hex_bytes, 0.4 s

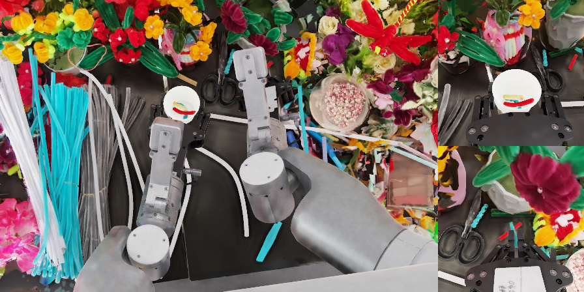R 73 984 311, 3 59 80, 96 -23 14, 4. L -60 995 264, 15 31 94, 99 0 -16, 54. Camera 1035, 0 98 20, 100 0 0

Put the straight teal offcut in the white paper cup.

8E16486EAA79649633FFF8008008008008008003DE
